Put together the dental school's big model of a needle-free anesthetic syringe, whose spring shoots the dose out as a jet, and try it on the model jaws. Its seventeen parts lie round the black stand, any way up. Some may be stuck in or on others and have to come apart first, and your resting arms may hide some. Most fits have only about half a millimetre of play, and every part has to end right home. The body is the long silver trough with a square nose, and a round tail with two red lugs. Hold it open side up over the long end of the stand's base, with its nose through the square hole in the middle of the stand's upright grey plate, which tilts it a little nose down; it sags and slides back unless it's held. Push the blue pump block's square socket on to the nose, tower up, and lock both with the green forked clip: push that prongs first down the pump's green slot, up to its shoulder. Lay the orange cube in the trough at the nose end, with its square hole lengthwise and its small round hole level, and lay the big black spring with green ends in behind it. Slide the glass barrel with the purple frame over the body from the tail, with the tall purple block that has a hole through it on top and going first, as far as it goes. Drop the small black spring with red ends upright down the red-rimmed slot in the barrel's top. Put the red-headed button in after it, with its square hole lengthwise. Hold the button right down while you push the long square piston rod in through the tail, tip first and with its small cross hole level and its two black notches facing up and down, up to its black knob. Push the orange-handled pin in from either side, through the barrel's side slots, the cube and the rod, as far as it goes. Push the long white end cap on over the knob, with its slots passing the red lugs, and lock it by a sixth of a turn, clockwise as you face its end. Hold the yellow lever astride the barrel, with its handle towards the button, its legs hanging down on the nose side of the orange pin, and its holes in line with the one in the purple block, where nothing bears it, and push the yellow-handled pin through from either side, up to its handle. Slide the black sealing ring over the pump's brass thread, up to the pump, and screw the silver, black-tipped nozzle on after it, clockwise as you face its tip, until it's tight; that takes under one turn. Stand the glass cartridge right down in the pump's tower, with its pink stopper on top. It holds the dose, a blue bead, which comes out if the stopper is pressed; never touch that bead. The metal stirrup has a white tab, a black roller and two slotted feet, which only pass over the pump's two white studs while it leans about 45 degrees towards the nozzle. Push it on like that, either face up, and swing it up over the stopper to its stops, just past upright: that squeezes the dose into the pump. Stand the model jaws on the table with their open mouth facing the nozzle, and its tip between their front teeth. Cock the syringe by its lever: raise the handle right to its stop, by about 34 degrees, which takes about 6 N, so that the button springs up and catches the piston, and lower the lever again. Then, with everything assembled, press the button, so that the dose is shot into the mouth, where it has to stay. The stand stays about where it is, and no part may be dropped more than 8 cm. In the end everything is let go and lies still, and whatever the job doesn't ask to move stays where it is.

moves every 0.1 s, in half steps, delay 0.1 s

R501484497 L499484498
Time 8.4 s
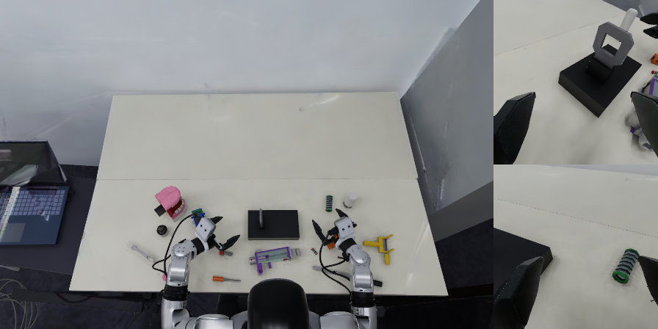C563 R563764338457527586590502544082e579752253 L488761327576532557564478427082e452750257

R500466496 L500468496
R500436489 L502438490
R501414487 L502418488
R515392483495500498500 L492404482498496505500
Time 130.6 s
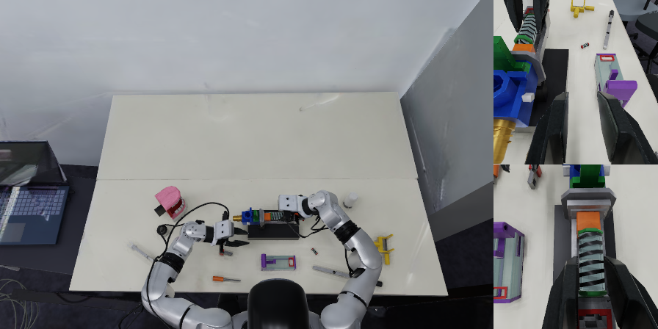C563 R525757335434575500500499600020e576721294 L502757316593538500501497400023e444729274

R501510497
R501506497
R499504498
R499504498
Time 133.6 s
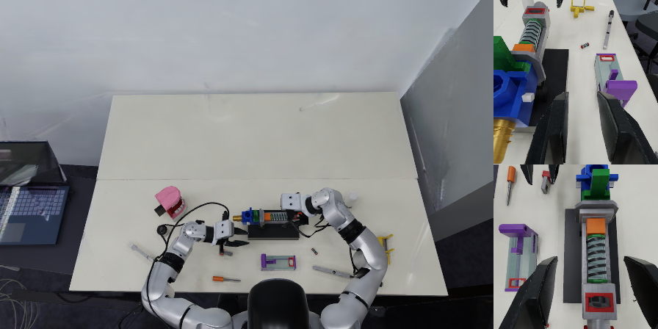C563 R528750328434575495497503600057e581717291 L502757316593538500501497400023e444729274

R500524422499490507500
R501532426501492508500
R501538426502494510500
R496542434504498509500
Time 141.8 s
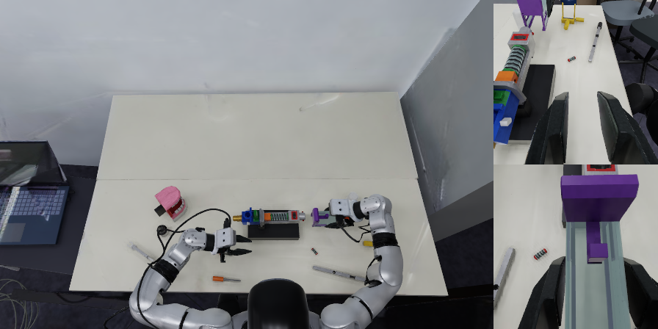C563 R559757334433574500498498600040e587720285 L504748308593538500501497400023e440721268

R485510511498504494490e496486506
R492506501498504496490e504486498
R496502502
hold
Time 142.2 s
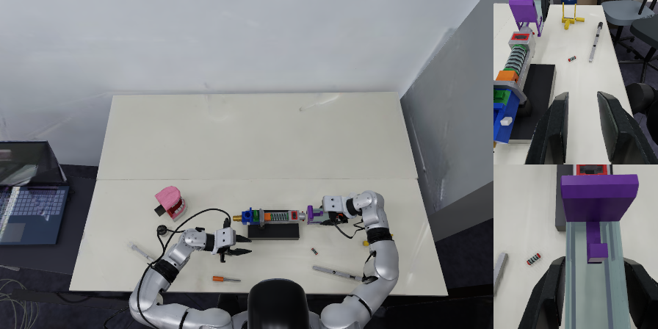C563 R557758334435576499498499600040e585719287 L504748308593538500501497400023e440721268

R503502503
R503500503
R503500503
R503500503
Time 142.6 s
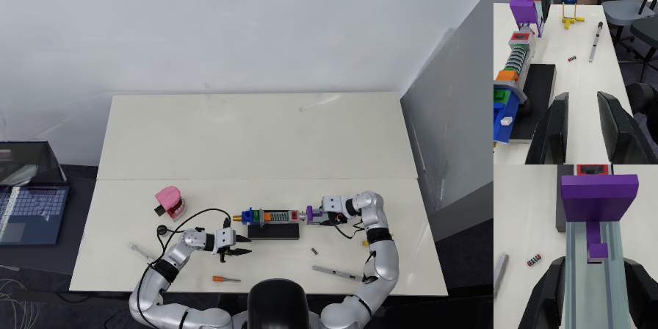C563 R557758334435576500499500600040e585719287 L504748308593538500501497400023e440721268

R503498503
hold
hold
hold
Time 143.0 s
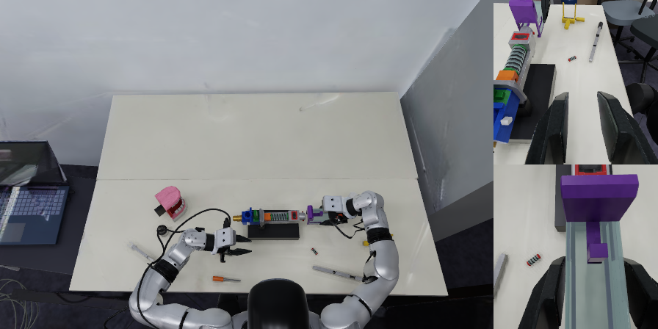C563 R557758335435576500500500600040e585719287 L504748308593538500501497400023e440721268

hold
R496500500
R492502501501500497490
R485502500
R482502499
R488502498
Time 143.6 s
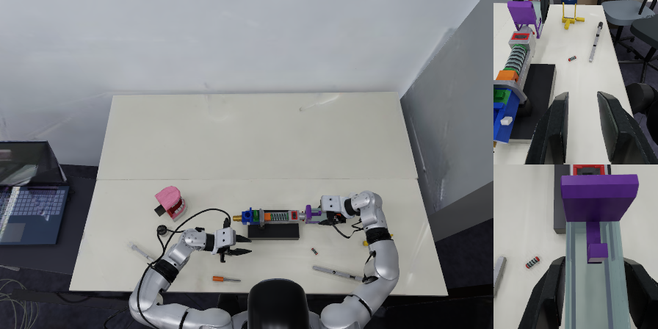C563 R555758335435576501500499600040e585719287 L504748308593538500501497400023e440721268

R488502498
R487502499
R488502498
R487502499e501488502
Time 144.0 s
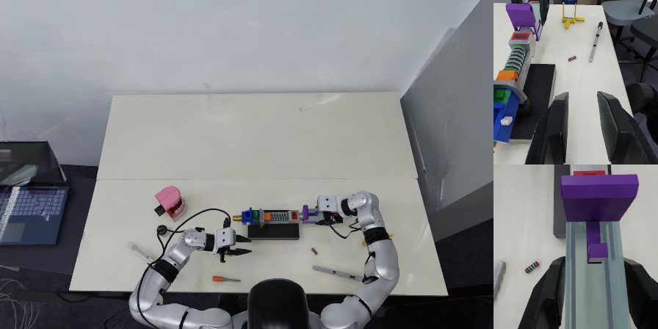C563 R553758335436577501500499600040e585718287 L504748308593538500501497400023e440721268

R485502500e499486503
R488502498
R492504497
R497500497
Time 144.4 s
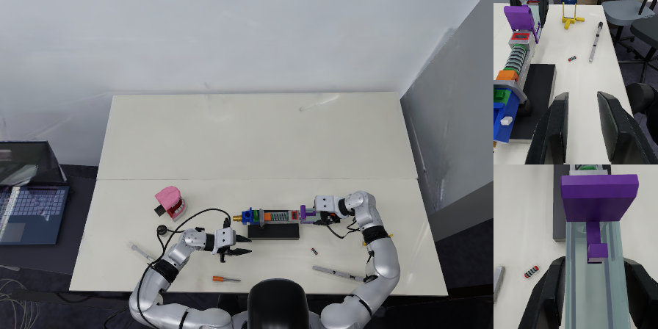C563 R552758335436577501500499600040e585717288 L504748308593538500501497400023e440721268

hold
hold
hold
hold
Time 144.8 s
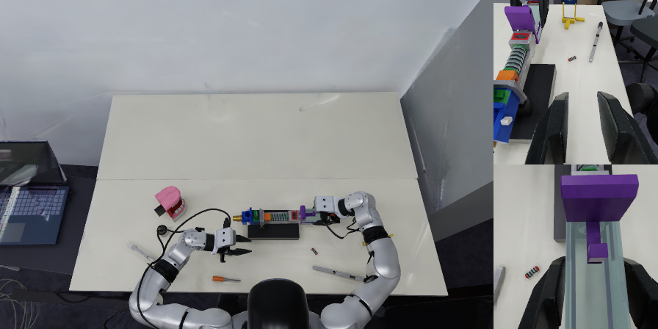C563 R552758335436577501500499600040e585717288 L504748308593538500501497400023e440721268

R496500502
R496502502499500503490
R494502500
R494500500
R494500500
R494500500
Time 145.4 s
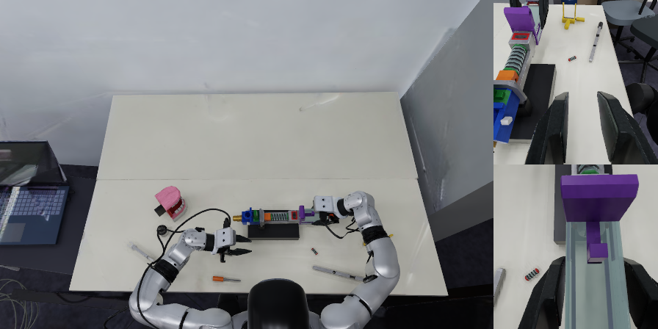C563 R551759335435576500500500600040e585717288 L504748308593538500501497400023e440721268

R489500500
R485500500
R481500501
R478500500
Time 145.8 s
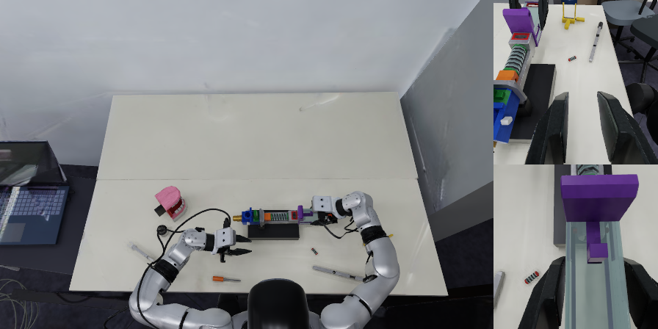C563 R549759335435576500500500600040e585717288 L504748308593538500501497400023e440721268

R480500500
R483502501
R480502500
R483500501e497490503
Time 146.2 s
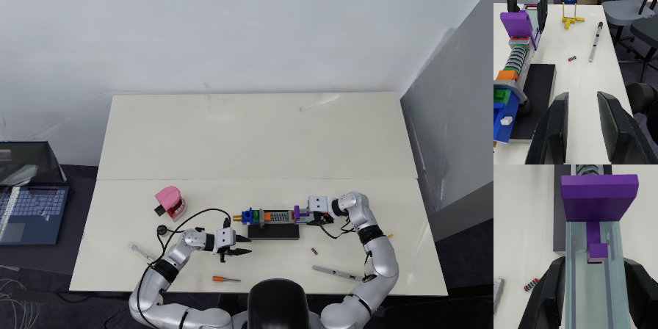C563 R546759335435576500500500600040e584717289 L504748308593538500501497400023e440721268

R482500499e497488503
R482502499
R483502501
R483502501
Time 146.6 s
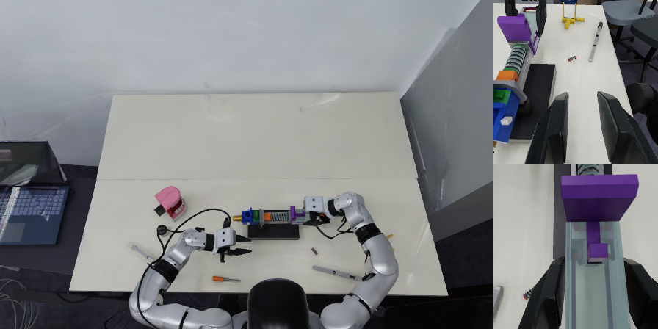C563 R544759335435576500500500600040e584716289 L504748308593538500501497400023e440721268

R481502501
R483500501
R483502501
R480502500
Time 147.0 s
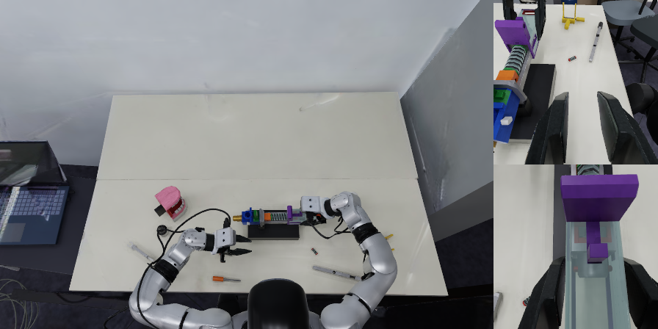C563 R541759335435576500500500600040e583716290 L504748308593538500501497400023e440721268

R481502501
R483502501
R481502501
R483502501
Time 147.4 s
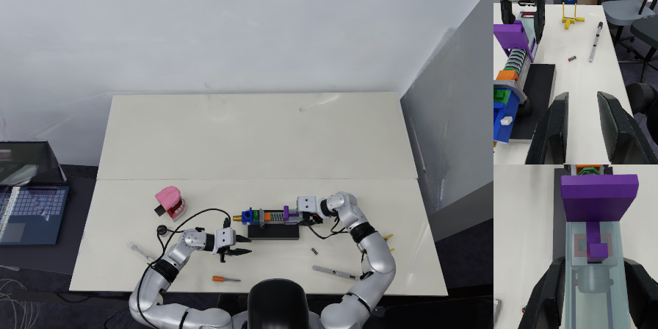C563 R539760335435576500500500600040e582716290 L504748308593538500501497400023e440721268

R481502501
R481502501
R483502501
R483502501
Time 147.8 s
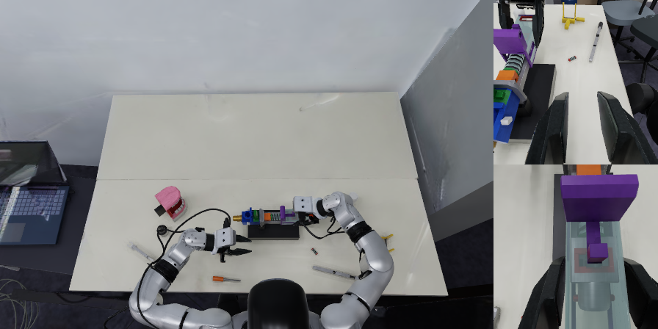C563 R536760335435576500500500600040e581716291 L504748308593538500501497400023e440721268

R481502501
R481502501
R483502501
R483502501
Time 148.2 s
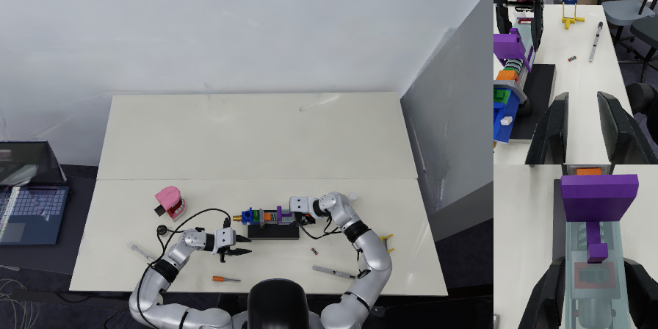C563 R533760335435576500500500600040e580716292 L504748308593538500501497400023e440721268

R481502501
R479502502
R475502502
R500500500500500500490
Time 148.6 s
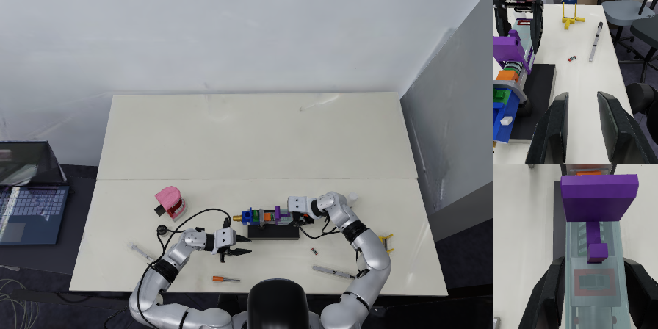C563 R533760334436577500501501600040e580716292 L504748308593538500501497400023e440721268

hold
R496500500
hold
R492502501
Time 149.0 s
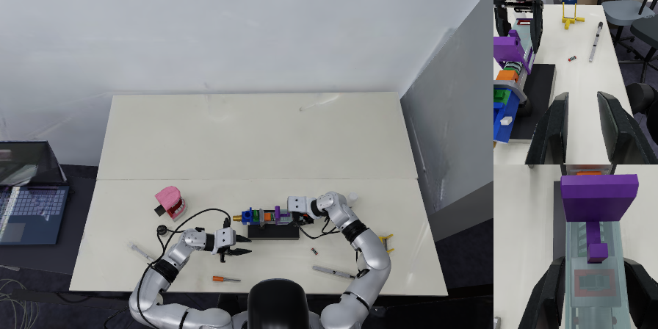C563 R533760334436577500500501600040e580716292 L504748308593538500501497400023e440721268

R487502501503498503490
R481502501
R477502501
R480502500
R485500500
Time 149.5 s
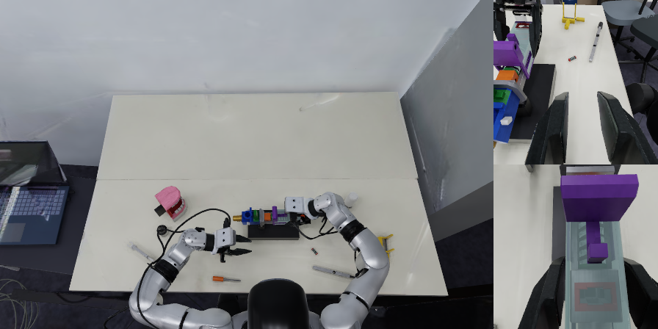C563 R530760335435576500500500600040e579717293 L504748308593538500501497400023e440721268

R480500500
R482502499
R483502501
R480500500
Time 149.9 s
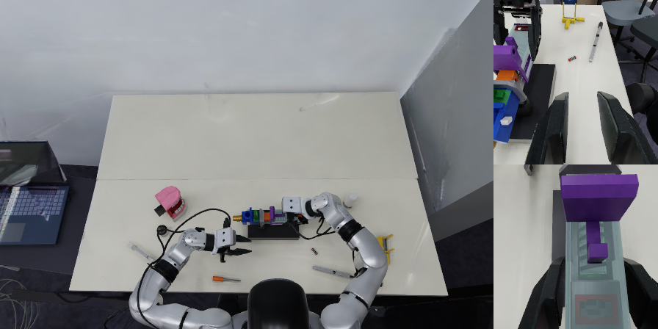C563 R528760334435576500500500600040e578717293 L504748308593538500501497400023e440721268

R480502500
R483502501
R480502500
R481502501
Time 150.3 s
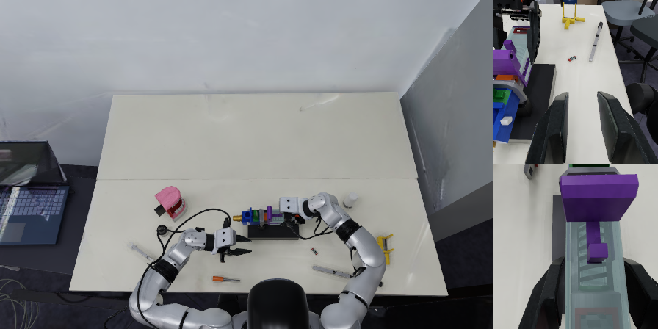C563 R525761334435576500500499600040e577717294 L504748308593538500501497400023e440721268

R487502501
R487502501
R487502501
R487502499
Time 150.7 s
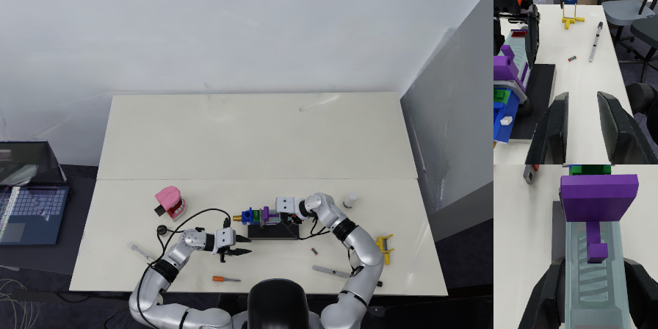C563 R523761334435576500500499600040e576717295 L504748308593538500501497400023e440721268

R489500500
R491500499
R491500499
R489500500
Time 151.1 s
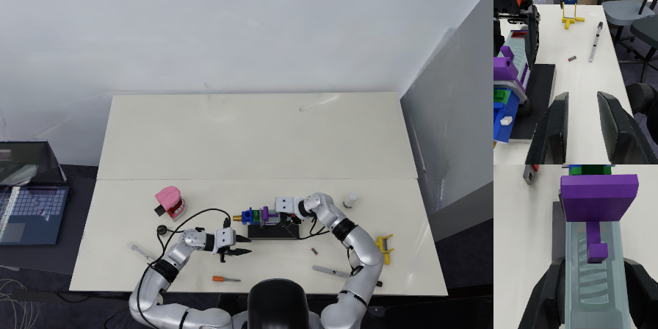C563 R523761334435576500500500600040e576717295 L504748308593538500501497400023e440721268

R489500500
R492502501
R491500499
R489500500
R494502500500500500514
R498502501500500500508
R498502501500500500505
hold
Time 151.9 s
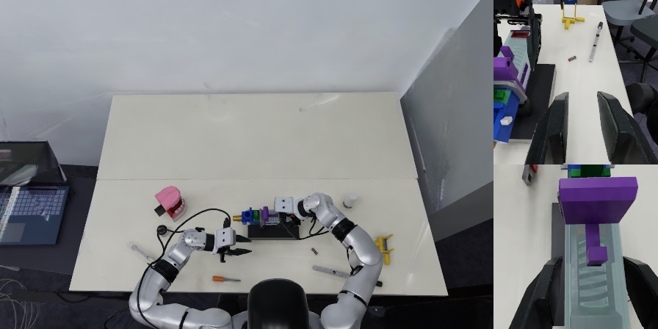C563 R523761335435576501501500600048e575717295 L504748308593538500501497400023e440721268

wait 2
R500484500
R500466500
R496450500500502500500
R487442495499504503500
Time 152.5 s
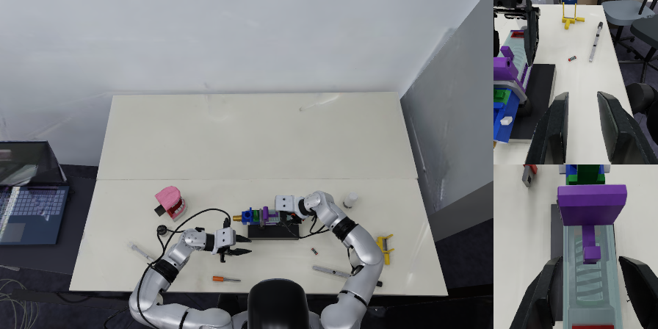C563 R523757335436577502501499600048e575715295 L504748308593538500501497400023e440721268

R466434486500514504500
R445428478499522507500
R441416462496534517500
R447408453494542526500
